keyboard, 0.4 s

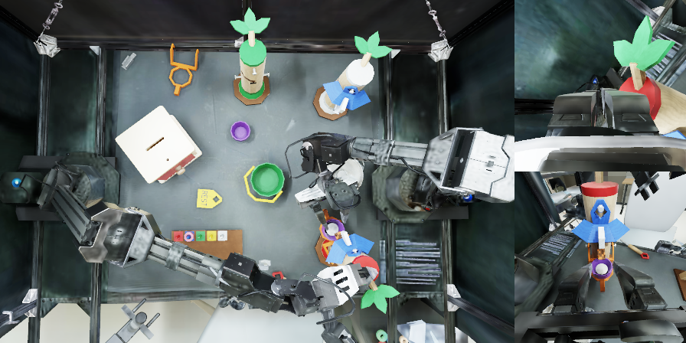R 222 722 -88, 32 35 -88, -94 0 -34, 40. L 251 578 -176, 94 34 2, -29 82 -50, 0. Camera 852, 3 100 6, 100 -3 0

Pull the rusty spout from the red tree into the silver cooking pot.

R> d13 f7 s32 L> f19 w5
